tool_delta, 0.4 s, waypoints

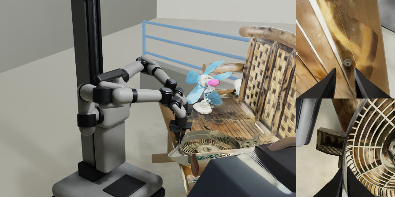R 150 744 1452, -2 100 4, 97 3 -23, 6. L 194 803 1764, 1 100 1, -97 0 24, 26. Base. Camera 834, 0 34 94, 100 0 0

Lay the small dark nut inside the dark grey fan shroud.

R499500500501500500495 L502502501499501501501 B500500500
